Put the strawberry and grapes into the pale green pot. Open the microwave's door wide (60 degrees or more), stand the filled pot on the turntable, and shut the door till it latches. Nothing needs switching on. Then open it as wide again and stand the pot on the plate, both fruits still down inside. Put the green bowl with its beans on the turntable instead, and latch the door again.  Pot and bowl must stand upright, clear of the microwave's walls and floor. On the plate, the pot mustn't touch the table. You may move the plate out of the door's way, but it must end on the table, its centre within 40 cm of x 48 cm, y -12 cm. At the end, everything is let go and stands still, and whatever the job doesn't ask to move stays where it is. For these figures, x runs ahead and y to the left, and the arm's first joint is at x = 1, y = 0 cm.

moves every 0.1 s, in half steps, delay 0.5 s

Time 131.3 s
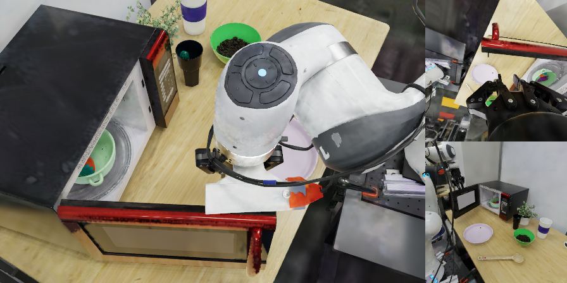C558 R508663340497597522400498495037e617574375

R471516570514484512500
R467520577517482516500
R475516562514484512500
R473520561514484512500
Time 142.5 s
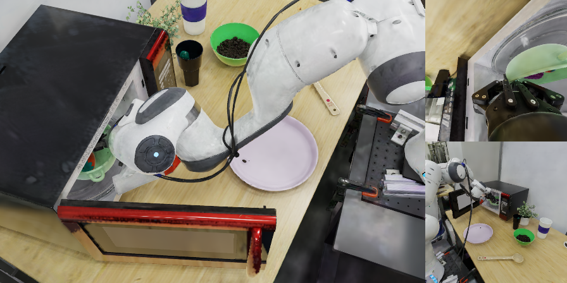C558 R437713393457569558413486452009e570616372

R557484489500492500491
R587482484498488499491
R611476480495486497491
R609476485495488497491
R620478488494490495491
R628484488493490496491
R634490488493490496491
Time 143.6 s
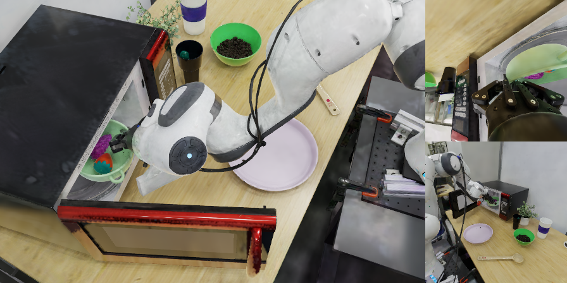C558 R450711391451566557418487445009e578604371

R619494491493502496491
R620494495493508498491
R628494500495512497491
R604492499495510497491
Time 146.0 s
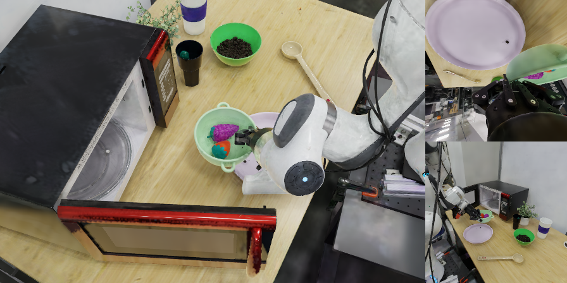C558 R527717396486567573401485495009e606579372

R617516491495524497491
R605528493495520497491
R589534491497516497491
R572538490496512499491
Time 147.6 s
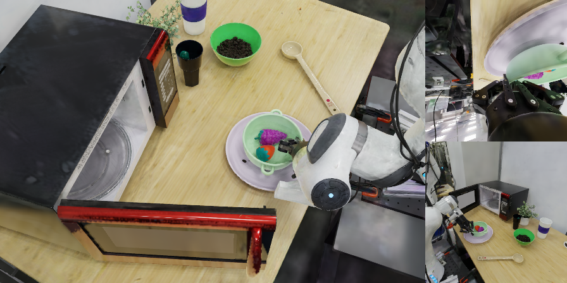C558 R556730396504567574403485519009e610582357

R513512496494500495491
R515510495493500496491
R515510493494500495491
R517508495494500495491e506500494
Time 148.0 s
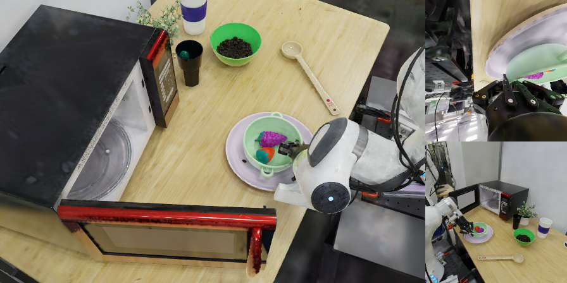C558 R557732395504567574403484520009e610584353

R516506497
R513504500
R509504501
R504502501
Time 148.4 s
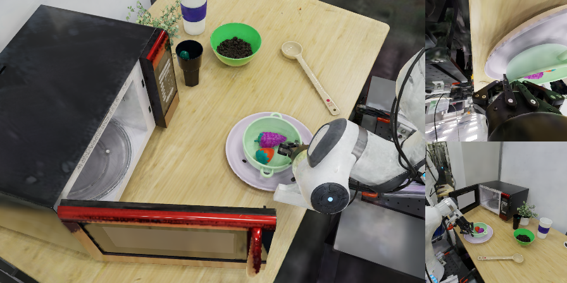C558 R556733395504568574403484520009e610584352

hold
hold
hold
hold
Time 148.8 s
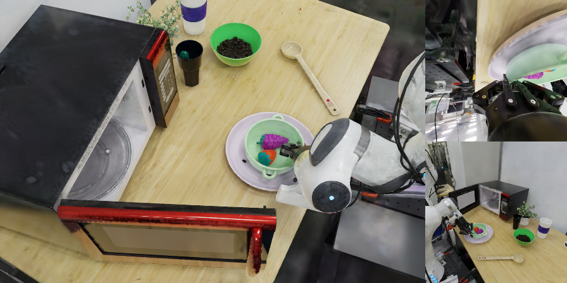C558 R558734395505569573403486520009e611584351

R499498498500500500527
R499498498500500500527
R499496498500500500526
R499496498500500500517e517506474
R500486494500500500509e528502475
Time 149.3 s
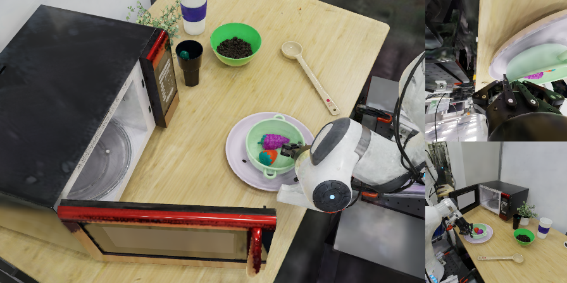C558 R559734395505569572403486520009e611584351

R501478489
R504458480
R509438474
R508418479501504498500e548448575
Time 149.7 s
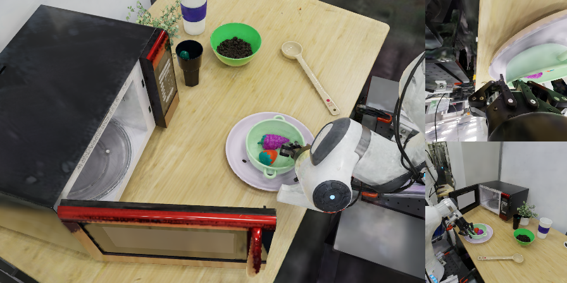C558 R559734395505569572403486521036e612584350

R507406483498506499500e543440612
R498416513496510501500
R492432542496512501500
R491454547496512501500
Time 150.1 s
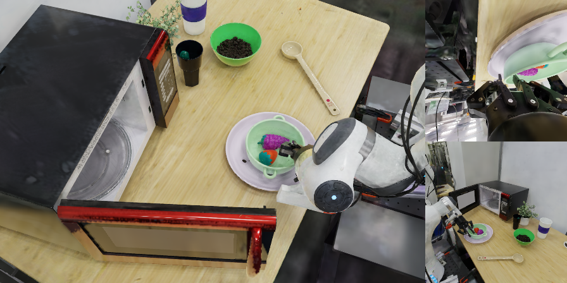C558 R558729393504568573403485519036e617583350

R485468561497514503500
R479474569497514505500
R473474582500516508500
R478478563502512506500e498498513
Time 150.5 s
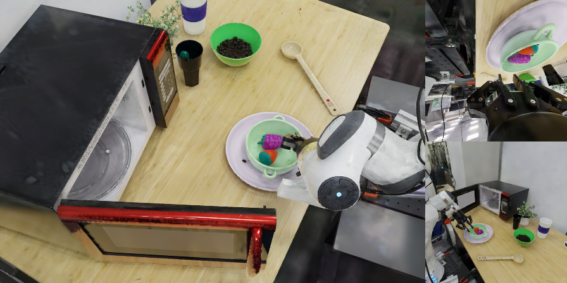C558 R557719392505567574404483521036e622578357

R472480567502512508500e497504490
R465482571502510508500
R461480583505512509500
R466482567506508506500e490520440
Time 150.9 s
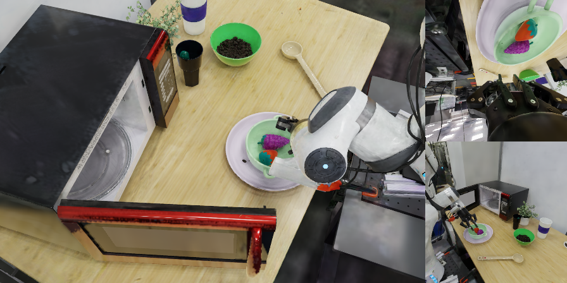C558 R555714403510568572406483529036e621575367

R466484573506510506500e481524433
R462484581506510506500
R458482595509512508500
R467486577508510506500e466532444
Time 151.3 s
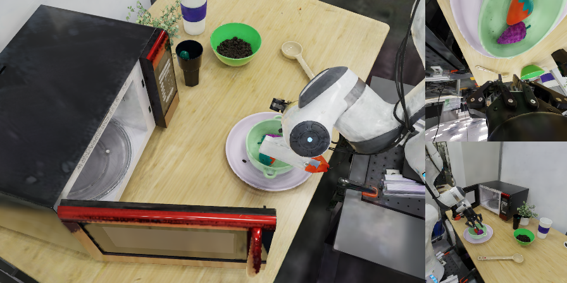C558 R553713412513569571408481535036e620575368

R467488577507510504500e458534450
R466490580507510504500
R463490591507512504500
R470494572507508504500
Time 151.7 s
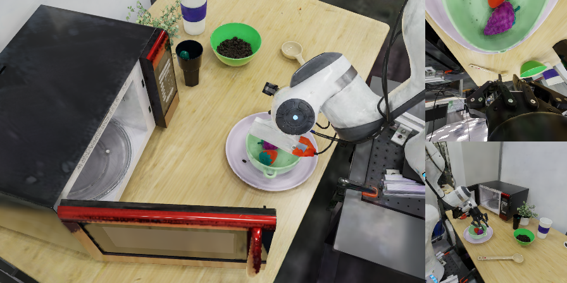C558 R548711424515570570412477541036e617577362

R469496576505510503500e444534482
R467500577505512503500e440538487
R462500589506512505500
R470500572507508502500
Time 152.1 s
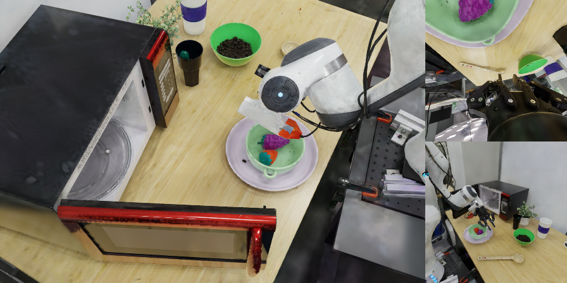C558 R545709435517569570415474546036e612581358

R471508576505510503500
R471514576505510503500
R470518578505510503500
R474516565504508501500
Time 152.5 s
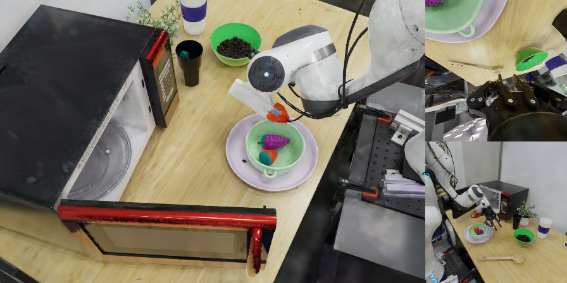C558 R541708445519569569419472551036e606584357

R479524555504506499500
R482528545502504499500
R483532539
R486530538502504499500
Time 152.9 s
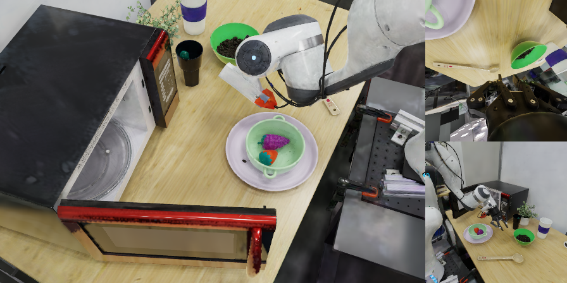C558 R538709456521569569423469555036e599588358

R487528533
R489524526
R489524520
R493526517
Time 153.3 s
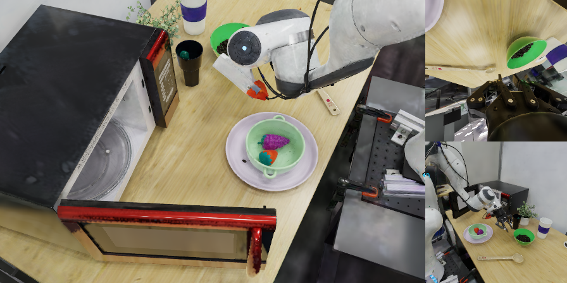C558 R536711463522569569424467557036e592592360

R493528517
R495528516
R494526514
R495520512
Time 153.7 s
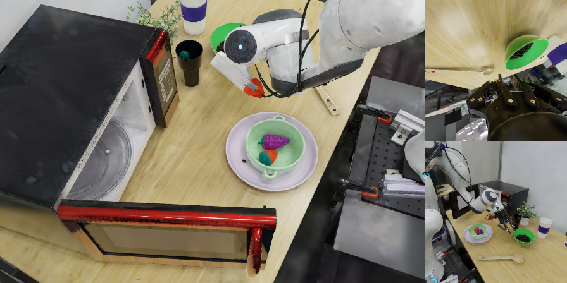C558 R535713466523568570425467557036e589595361

R494516508
R494514508
R495514506
R495514506
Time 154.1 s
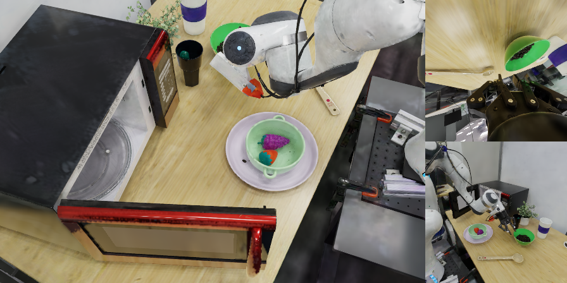C558 R535715468523568570425467557036e587596361

R497512505
R497508505
R499504502
hold
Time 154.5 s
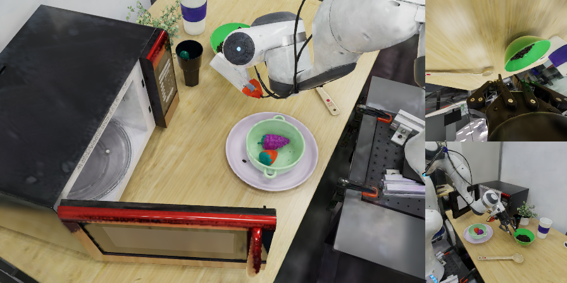C558 R535716468523568570425467557036e586597361

hold
hold
hold
hold
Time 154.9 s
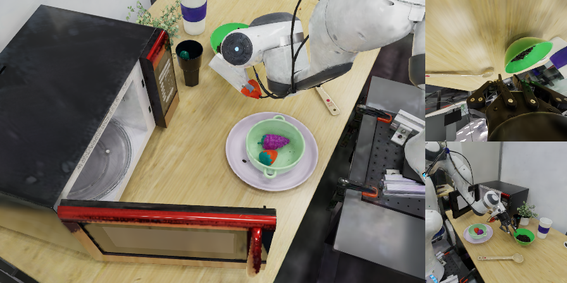C558 R534717469524568569425467558036e585598362

R501504502
R500510506
R500526515
R499542525
R500554534
R498560542
R497556539
R496548535
R495534525
